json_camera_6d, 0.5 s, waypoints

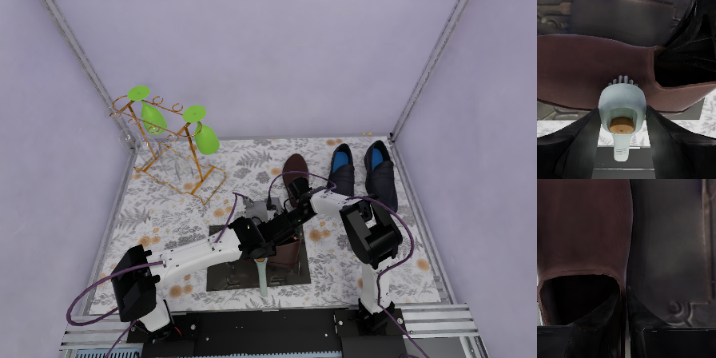R 30 218 979, -74 58 33, 11 -37 92, 5. L -26 212 879, 0 8 100, 99 -12 1, 43. Camera 973, 0 -56 -83
{"right": {"position": [0.030, 0.218, 0.979], "rotation": [-0.659, -0.722, -0.212, 0.111, -0.372, 0.921], "gripper": 0.005}, "left": {"position": [-0.026, 0.212, 0.879], "rotation": [-0.118, -0.990, 0.078, 0.993, -0.117, 0.012], "gripper": 0.043}}

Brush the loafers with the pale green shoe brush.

{"right": {"position": [0.032, 0.216, 0.981], "rotation": [-0.657, -0.721, -0.221, 0.117, -0.387, 0.915], "gripper": 0.000}, "left": {"position": [-0.138, 0.211, 0.896], "rotation": [0.047, -0.973, 0.224, 0.999, 0.040, -0.035], "gripper": 0.000}}
